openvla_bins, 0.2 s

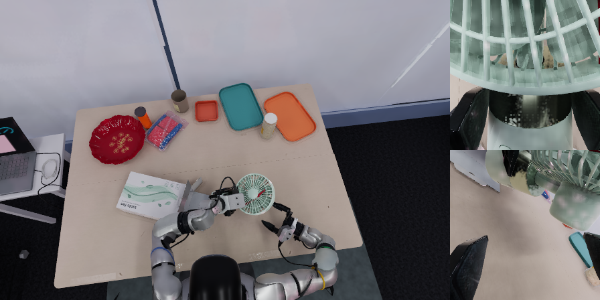R 161 237 966, -86 -41 30, 29 -88 -38, 80. L 27 187 980, 46 0 89, 19 98 -10, 64. Camera 1076, -1 -41 -91

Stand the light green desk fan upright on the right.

125 126 132 103 115 137 255 138 125 126 126 131 100 74
